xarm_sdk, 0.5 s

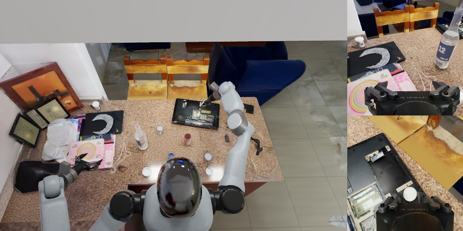R 758 -240 48, 30 33 -89, 74 -67 0, 31. L 296 466 173, 74 -31 -60, -38 -93 1, 102. Camera -150 23 1272, 55 -2 -84, -3 -100 0
right.set_servo_cartesian([758.2, -240.0, 47.7, -179.9, -26.7, 47.9])
right.set_gripper_position(262)
left.set_servo_cartesian([296.5, 466.1, 173.1, 178.8, -53.1, -21.2])
left.set_gripper_position(850)

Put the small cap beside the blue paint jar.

right.set_servo_cartesian([752.4, -236.5, 98.2, -180.7, -27.4, 48.2])
right.set_gripper_position(0)
